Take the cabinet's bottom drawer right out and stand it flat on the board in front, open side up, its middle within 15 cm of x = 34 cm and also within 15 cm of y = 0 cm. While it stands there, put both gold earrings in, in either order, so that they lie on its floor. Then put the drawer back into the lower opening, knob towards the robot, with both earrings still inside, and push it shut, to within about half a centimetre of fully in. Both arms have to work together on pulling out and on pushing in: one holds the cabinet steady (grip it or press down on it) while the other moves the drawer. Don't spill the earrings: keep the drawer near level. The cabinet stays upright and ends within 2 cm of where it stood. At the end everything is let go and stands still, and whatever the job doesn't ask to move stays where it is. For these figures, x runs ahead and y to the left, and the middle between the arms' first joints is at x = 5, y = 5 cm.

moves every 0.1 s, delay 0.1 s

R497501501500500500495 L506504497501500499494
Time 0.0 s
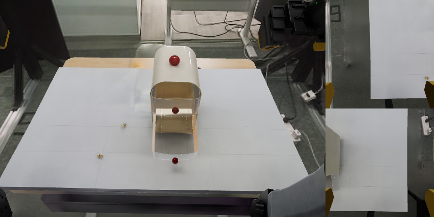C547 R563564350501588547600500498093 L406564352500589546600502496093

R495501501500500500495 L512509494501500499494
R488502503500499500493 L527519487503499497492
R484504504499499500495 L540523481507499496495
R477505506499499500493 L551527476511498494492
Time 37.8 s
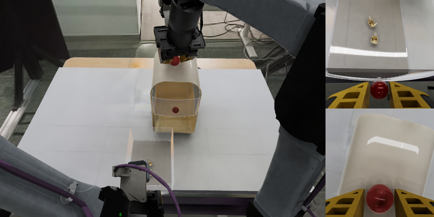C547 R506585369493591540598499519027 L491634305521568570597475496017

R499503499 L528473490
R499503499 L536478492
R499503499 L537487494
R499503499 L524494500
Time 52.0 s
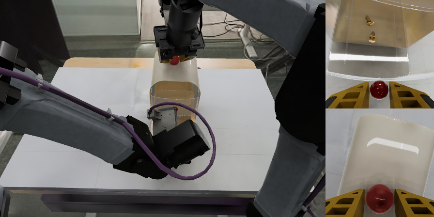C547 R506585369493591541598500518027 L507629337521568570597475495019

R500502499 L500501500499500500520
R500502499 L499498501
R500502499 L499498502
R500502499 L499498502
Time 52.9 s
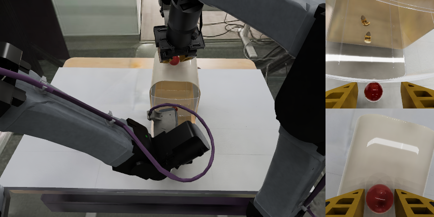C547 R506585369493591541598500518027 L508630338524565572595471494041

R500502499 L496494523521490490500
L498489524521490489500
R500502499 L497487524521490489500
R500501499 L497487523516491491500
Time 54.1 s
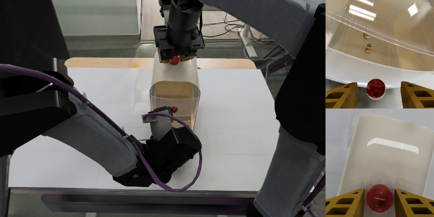C547 R506585369493591541598500518027 L508630348524542588591459495041

R500501499 L494497506502497499500
L494497505502497500500
L494498505502497500500
L494498505502497500500
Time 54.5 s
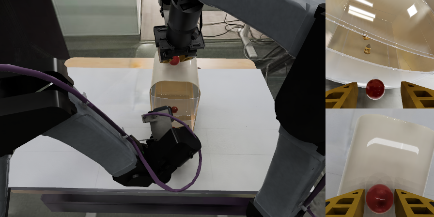C547 R506585369493591541598500518027 L509630349524541588591458494041

L494498505502497500500
L495498505502497501500
L495498505501497501500
L495498505501497501500
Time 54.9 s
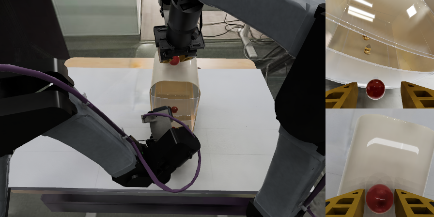C547 R506585369493591541598500518027 L508629349524540588591458494041

L496499500501497501500
L496499495
R500499498499500499525 L496499485500498500500
R500497497499499499525 L496498474
R502490494499500500521 L494494463499501500500
R503481494 L493488455497503500500
R507469488 L495484457496505499500
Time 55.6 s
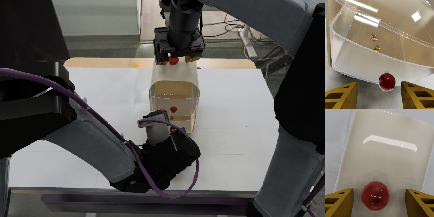C547 R507586368494592539598499518050 L505630345519538591592460498041

R510456486 L497481465497504498500
R509451489505500502500 L499489475496503499500
R506451494508500504500 L499498480496503501500
R504462497508499504500 L501501483496504502500
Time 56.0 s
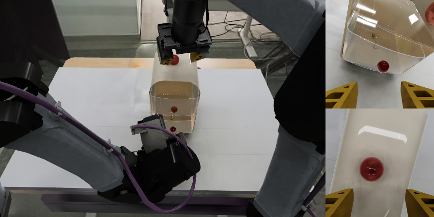C547 R510580362497594533598497518050 L503625339519537591591458498041

R502469500508499504500 L503499484496505501500
R500471503509499505500 L505499483496506500500
R499470506511500505500 L505499483496506500500
R498469507512500506500 L505499486496505500500
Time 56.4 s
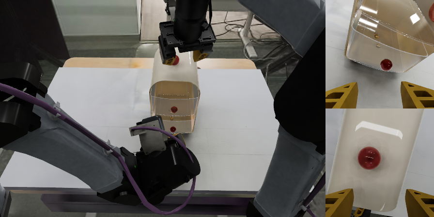C547 R510580360498595530598496519050 L503624337520537591591458497041

R498469508512500506500 L503501491496504501500
R498472507511500505500 L502503496496503501500
R499477506509500504500 L502504497497502501500
R499486505506500503500 L502502498
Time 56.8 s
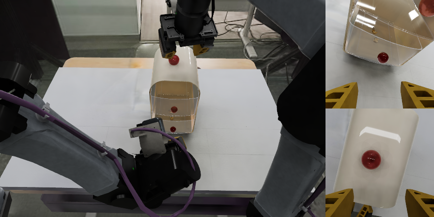C547 R510574361494593536598499519050 L503625335522540589591459496041

R499495506504501501500 L502500499
R499500505 L503499500
R499502504 L503498500
R500502503 L503497500
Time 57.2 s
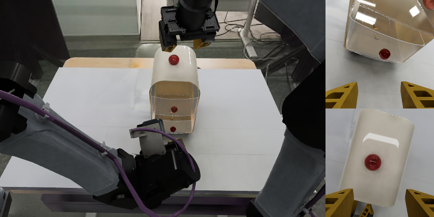C547 R510572362493592539598500519050 L503625335522541588591460496041

R501503502 L502498501
R501503501 L502498501
R501503500 L502498501
R501504500 L502498501
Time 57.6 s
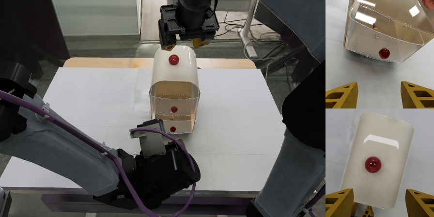C547 R510572362493591540598500519050 L503625335522541588591460496041

R500504500 L502498501
R500504499 L502498501
R500503499 L502498501
R500503499 L502498501
R500503499 L502498501
R500503499 L501498501
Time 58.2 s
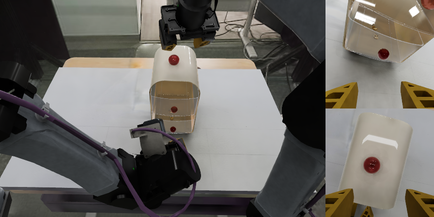C547 R510572362493591540598499518050 L503625335522541588591459496041

R499503499
R499501500
hold
hold
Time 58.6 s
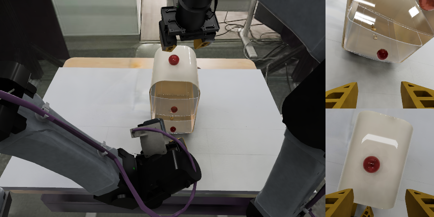C547 R510572362494592540598499518050 L503625335522541588591459496041

hold
hold
hold
hold
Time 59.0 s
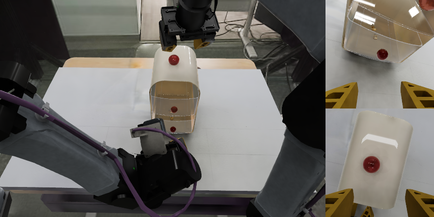C547 R510572362494592540598499518050 L503625335522541588591459496041

hold
hold
hold
hold
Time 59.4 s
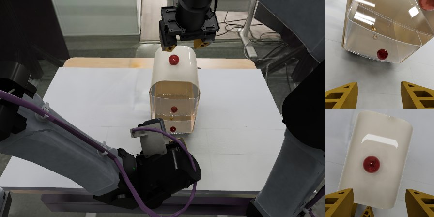C547 R510572362494592540598499518050 L503625335522541588591459496041

hold
hold
hold
hold
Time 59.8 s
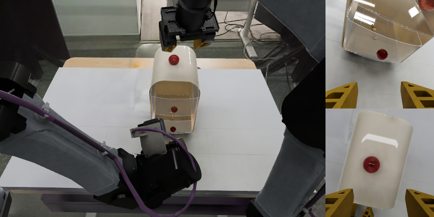C547 R510572362494592540598499518050 L503625335523541588591459496041

done
